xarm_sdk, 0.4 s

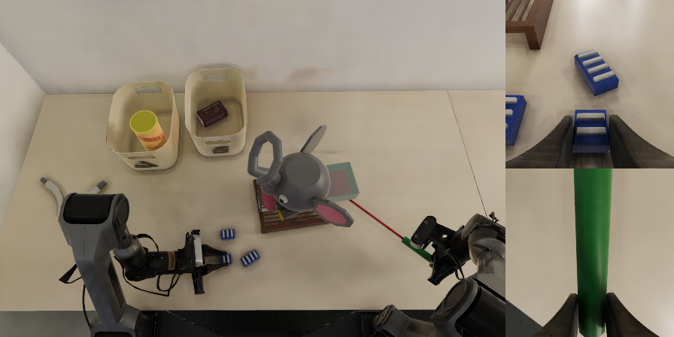R 153 -442 70, -8 -6 -100, 75 -66 -2, 18. L 169 102 20, 14 -86 -49, -99 -15 -1, 25. Camera 21 8 915, 42 1 -91, 0 -100 -1
right.set_servo_cartesian([153.2, -442.4, 70.5, -178.6, 5.5, 48.8])
right.set_gripper_position(157)
left.set_servo_cartesian([168.6, 102.2, 20.2, -178.9, -60.5, -82.1])
left.set_gripper_position(219)

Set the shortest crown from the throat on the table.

right.set_servo_cartesian([153.1, -443.1, 70.7, -178.7, 5.5, 48.6])
right.set_gripper_position(20)
left.set_gripper_position(375)
